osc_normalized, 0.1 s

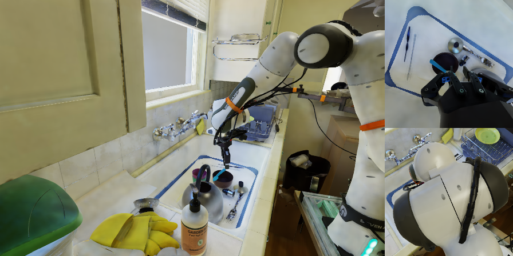R 432 -307 140, -16 3 -99, -25 97 7, 36. Camera 416 559 636, 21 -92 -33, -97 -24 3

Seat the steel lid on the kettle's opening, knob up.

[-0.010, 0.039, 0.015, 0.001, 0.029, -0.109, 0.19]
